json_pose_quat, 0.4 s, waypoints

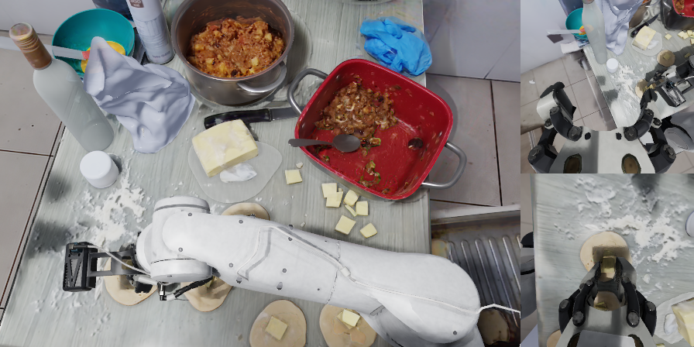R 317 244 44, -3 50 -87, 98 18 7, 25. L 355 440 260, 75 -31 -58, -40 -92 -3, 120. Camera 189 8 815, 39 5 -92, 12 -99 0
{"right": {"position": [0.317, 0.244, 0.044], "rotation": [0.176, -0.611, -0.748, -0.190], "gripper": 0.025}, "left": {"position": [0.355, 0.440, 0.260], "rotation": [0.079, 0.868, -0.190, 0.452], "gripper": 0.120}}

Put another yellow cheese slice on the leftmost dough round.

{"right": {"position": [0.314, 0.252, 0.027], "rotation": [0.180, -0.612, -0.747, -0.188], "gripper": 0.016}}
